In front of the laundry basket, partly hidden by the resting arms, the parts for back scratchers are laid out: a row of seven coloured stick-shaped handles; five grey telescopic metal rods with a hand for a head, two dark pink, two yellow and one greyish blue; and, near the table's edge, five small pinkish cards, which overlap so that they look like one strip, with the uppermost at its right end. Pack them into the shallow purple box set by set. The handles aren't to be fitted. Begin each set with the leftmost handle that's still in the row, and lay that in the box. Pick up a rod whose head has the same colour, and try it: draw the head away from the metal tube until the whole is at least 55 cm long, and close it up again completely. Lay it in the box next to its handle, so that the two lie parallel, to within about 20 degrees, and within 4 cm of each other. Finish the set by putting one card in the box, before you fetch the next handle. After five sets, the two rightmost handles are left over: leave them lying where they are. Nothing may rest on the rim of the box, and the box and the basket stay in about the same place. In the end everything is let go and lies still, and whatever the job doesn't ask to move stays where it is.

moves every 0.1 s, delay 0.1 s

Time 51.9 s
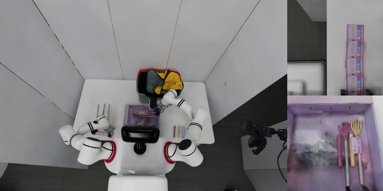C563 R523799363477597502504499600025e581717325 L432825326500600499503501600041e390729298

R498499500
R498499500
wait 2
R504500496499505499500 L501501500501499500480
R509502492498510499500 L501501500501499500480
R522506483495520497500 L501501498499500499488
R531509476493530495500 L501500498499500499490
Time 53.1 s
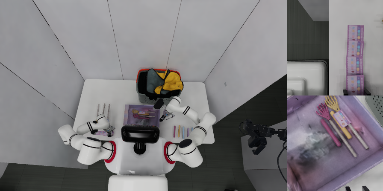C563 R537802348485599502563508577025e591721315 L433819325500600499502501600033e389727299

R537510472496536495500 L516451514
R538511470496536494500 L532461524
R537510470496537494500 L551477533
R537510470497537495500 L556492535
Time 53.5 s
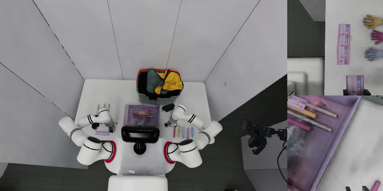C563 R551806336493600501595506531025e598725303 L442802331499600499501501600033e394722311

R534519473498533495500e508517460 L560498535
R531529474499529495500e502520460 L559499534
R515529483499517498500 L559499534
R505526492499505499500 L560498534
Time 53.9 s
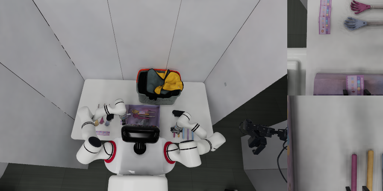C563 R563815325500600500599500487025e600730289 L465801344499600499501501600032e416723327

R501514499 L561497535501502499490
R500505498 L561498534
L555514530
L548529525
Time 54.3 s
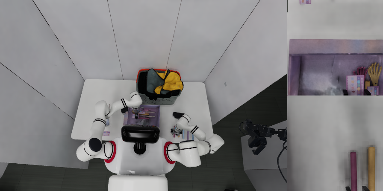C563 R564819324500600500599500484025e599733286 L488803357500600499503501600032e441718333

L528538513
L514540503
L504529499
L504515499
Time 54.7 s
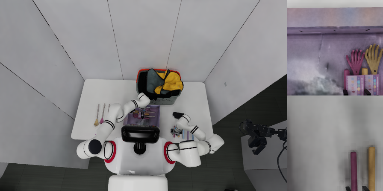C563 R564820324500600500599500484025e599733286 L497818362500600499503501600032e460718328

L504505500
L503501500
L502500501
hold
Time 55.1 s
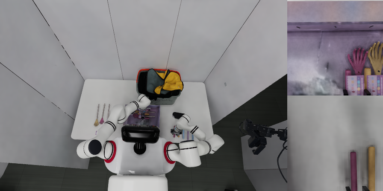C563 R564820324500600500599500484025e599733286 L498820362500600500503500600032e463719327

hold
L502499500
hold
hold
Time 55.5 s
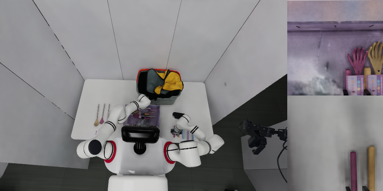C563 R564820324500600500599500484025e599733286 L498820362500600500503500600032e463719327

hold
hold
R500503500 L500499500501500500514
R500507500 L500499500501500500510
R499511500 L497491500500500501506
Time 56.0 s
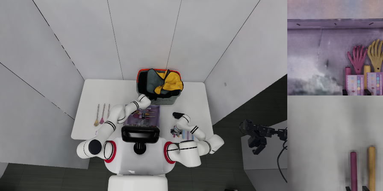C563 R564821324501600500599499484025e599733286 L499820362501600500503500600038e462719327

R499512500 L498481500
R499508500 L500462501
R500505500 L497449501
R500502500 L497457502
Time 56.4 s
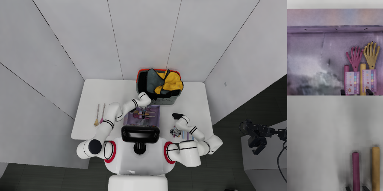C563 R564824324501600500599499484025e598734285 L499809361500600500503500600042e458716330

L498471501
L500486500
L500495500e496493503
Le496496503
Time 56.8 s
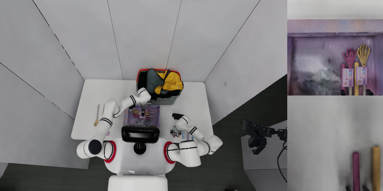C563 R564825324501600500599499484025e598734285 L498799362500600500503500600042e454712333

hold
hold
hold
hold
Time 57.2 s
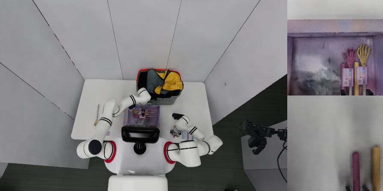C563 R564825324500600500599499484025e598734285 L499798362500600500503500600042e454711334

hold
hold
hold
hold
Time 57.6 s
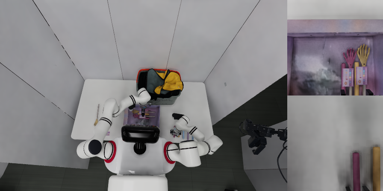C563 R564825324500600500599500484025e598734285 L498798362500600501503499600042e454711334

R500501500500500500475 L490501499500495500486
R500501500500500501475 L479502498501490500486
R500501500500500501487 L455504497503480500491
R500501500500501500490 L440506495504472499500
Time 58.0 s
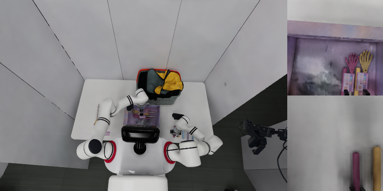C563 R564825324500600500599500484011e598734285 L495798361500600501496499600029e449712335

R500491500500500500490 L427508495504468499500
R500481500500500500490 L426507494504466499500
R498459503501498500490 L425507494504466498500
R497444503500496500490 L427507494504466497500
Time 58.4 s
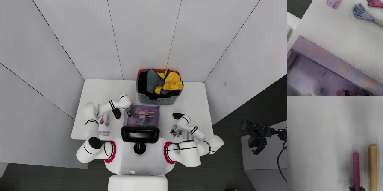C563 R564821324500600500599500483011e599733285 L469801360500600508452494587028e421720331

R479456511500481500490 L427507494504465497500
R463474516501467499490 L428507494505466496500
R449488520501461501490 L428507493505466495500
R448496520500460501490 L427507492504466495500
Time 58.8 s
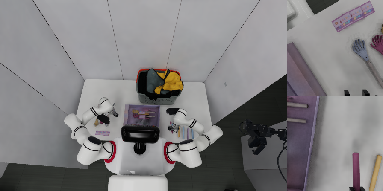C563 R554804328501600500599499516011e596728301 L436803359501599515412493547028e396724312

R447499520500461501490e458500540 L433514495504469495500
R446499519500461501490e456498536 L439522498504471495500e489510456
R447499518500461501490 L464525500503482497500e500513475
R447498519500461501490 L487525502501493498500
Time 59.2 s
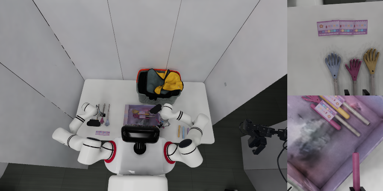C563 R534804337501600499573500568011e581726318 L410810358500598520400498507028e387726295

R447499519500461501490 L501514504
R446499518500461501490 L500504502
R451515515501466501490 L502501501
R456531513501470501490 L501501501
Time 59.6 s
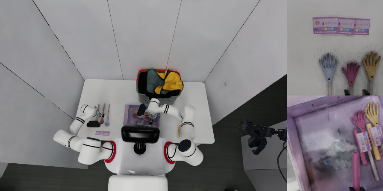C563 R514805346500600500525500597011e563722328 L408815359501598521400500503028e388728293

R475542506500483500490
R488545501500495500490
R498533498
R498518498
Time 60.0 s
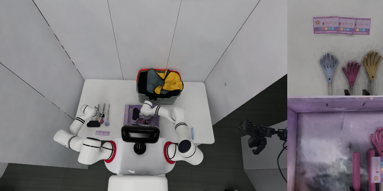C563 R506821349501600500504500600011e551725327 L408815359501598521400500503028e388728293

R498507500
R500502500
hold
hold
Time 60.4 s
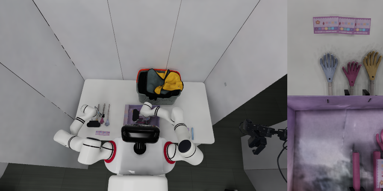C563 R505824349501600500504500600011e550727326 L408815359501598521400500503028e388728293

R499500500500500501514 L500506499
R499500500500500501514 L501512498
R500488501500500500511 L501520498
R500477501 L500525499
R501455502500500502500 L500518499
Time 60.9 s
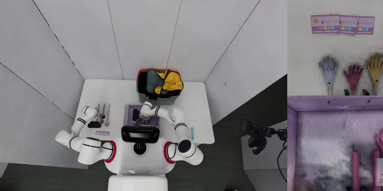C563 R505821349501600500504500600024e552725327 L408821359501598521400500504028e389730293

R504439503500500503500 L501509500
R518436511501500510500e550471511 L500504500
R529440515501500517500e573476499
R534459516500502514500
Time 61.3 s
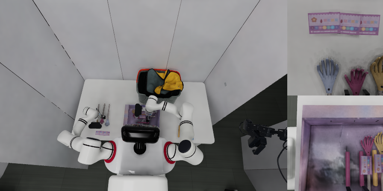C563 R507797350488599500502500600024e564717330 L408824359501598521400500503028e391732293

R526476512500502511500
R512490504500502506500
R505497502
hold
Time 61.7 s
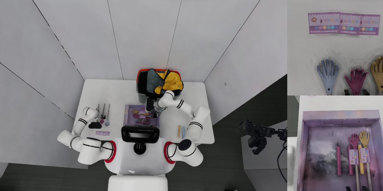C563 R516788354476597501504500600024e581714326 L409824359501598521400500503028e391732293

hold
hold
R500499500500500500510 L500501500500500500472
R500500500500500500510 L500502500500500500472
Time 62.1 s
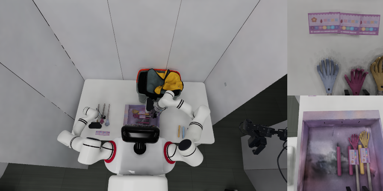C563 R516788353476597501504500600024e581714326 L409824359501598521400500503028e391732293

R499500500500499500506 L500501500500500500485
L500500500500500500487
L500491499500500500487
L500482499500500500487
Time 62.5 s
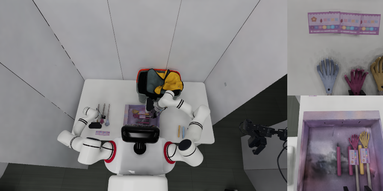C563 R516788354476597501504500600033e581714326 L409824359501598521400500504013e390732293

L500462500
L501447500500501501490
L521453502499514502490
L541467501497526502490
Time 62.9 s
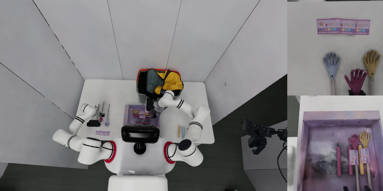C563 R516788354476597501504500600033e580714326 L411809359501598520400499508013e387727295

L556482500497532501490
L559491500497534501490
L563495499497535500490
L563495500498534500490
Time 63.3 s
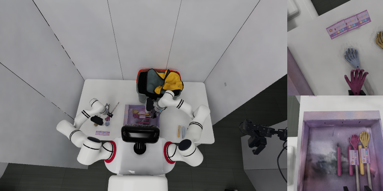C563 R516788354476597501504500600033e580714326 L430802358506599515411498546013e390723306

L562496500499534499490
L563495500500535498490
L562495500500534498490
L563495499500534497490e539500527
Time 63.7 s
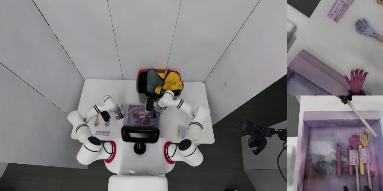C563 R516788354476597501503500600033e580714326 L458801356513599507451500587013e404722320

L561495499501532497490e539500522
L558495498501530497490
L543497499501522497490
L529497500501514497490
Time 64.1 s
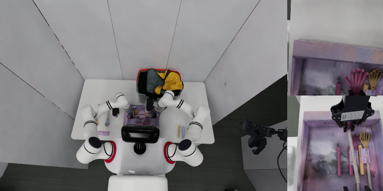C563 R516788354476597501503500600033e580714326 L481799355519598501495500600013e419722329

R498511500 L512499500500507499490
R495523500 L504499500
R493529499
R492529499
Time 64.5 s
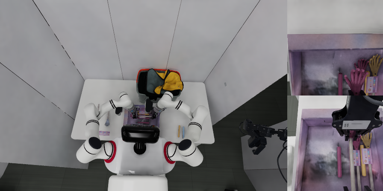C563 R515794354476597501503500600033e579716326 L486799355521598499504500600013e423721331

R495517499
R499505500
hold
hold
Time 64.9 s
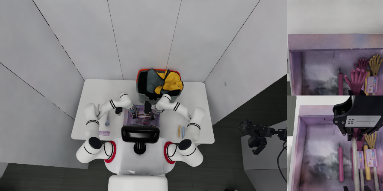C563 R513800353476597501503500600033e577720325 L486799355521598499504500600013e423721331

hold
R500500501500501500467
R500500501500501500467
R500500501500500500480
R500500500500500501493
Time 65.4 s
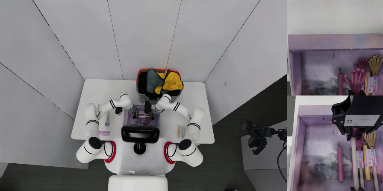C563 R513800354476597501504500600008e577720325 L486799355521598499504500600013e423721331

R500500500500500500493
R500500500500500500493
R505500500 L495500500
R511500500 L490500500
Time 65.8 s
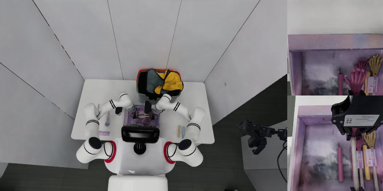C563 R513800354476597501504500600008e577720325 L486799355521598499504500600013e423721331

R525500500 L476501500
R535500500 L465501500
R544501500 L455502500
R548501500 L451502500
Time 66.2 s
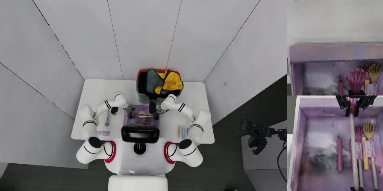C563 R522800353475597501503500600008e585719320 L478798355522598499505500600013e415721328

R550501499 L449502500
R549501499 L449502500
R549501499 L449502500
R549501499 L450502500
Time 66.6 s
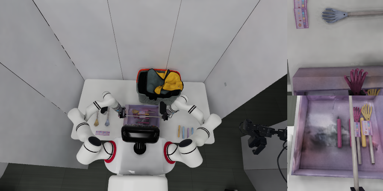C563 R540800353475597501502499600008e596717312 L459798356522598499506500600013e402719321

R546501499 L454501500
R543501499 L457501500
R532501499 L468502500
R522501499 L478502500
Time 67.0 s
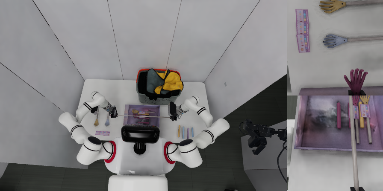C563 R556800352475597501503500600008e603714305 L443798356522598499506500600013e393717315

R512501499 L489501500
R507501499 L493501501
R504501499 L496501501
R504501499 L496500501
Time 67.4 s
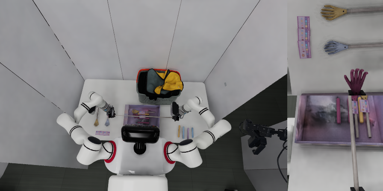C563 R559800352475597501503500600008e604713304 L440799356521598499505500600013e392716314

R504501499 L496500501
R504501500 L496501501e500504498
R503501500 L497501500e501504498
hold
hold
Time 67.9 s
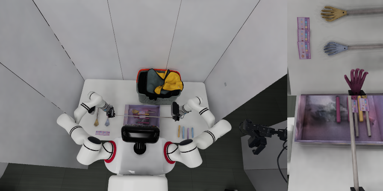C563 R560800352475597501504500600008e604713304 L439799356521598499504500600013e392717314

hold
R495500500 L505500500
R490500500 L511500500
R475500500 L524499500
R461499500 L537499500
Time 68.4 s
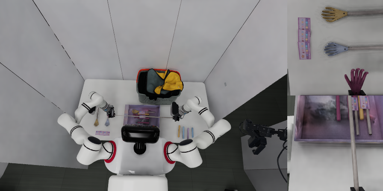C563 R561800351477597501505501600008e604713304 L439799357519598499503500600013e392717314

R449497501501498503493 L550498500501502497490
R446497501501498503493 L554498500501502497490
R444497501501498503493 L555497499500502497490
R443497500501498503493 L555497499500502498490
